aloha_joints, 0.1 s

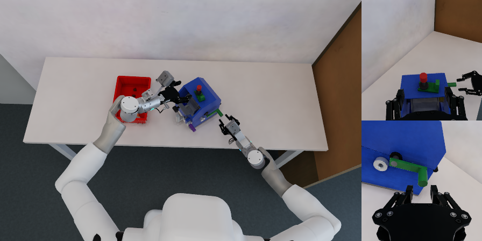R joints 31 50 -59 -94 32 6 -8, 553 -147 108, 83 46 -32, 55 -74 37, 29. L joints -55 41 47 -89 -55 34 -20, 589 46 301, 56 -74 -37, -80 -60 0, 71. Camera 30 42 1267, 40 1 -92, 5 -100 1
[-0.956, 0.708, 0.826, -1.558, -0.962, 0.589, -0.354, 0.98, 0.545, 0.881, -1.027, -1.646, 0.564, 0.111, -0.141, 0.40]

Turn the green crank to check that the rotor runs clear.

[-0.956, 0.708, 0.826, -1.558, -0.962, 0.589, -0.354, 1.00, 0.575, 0.836, -1.032, -1.606, 0.556, 0.128, -0.133, 0.42]
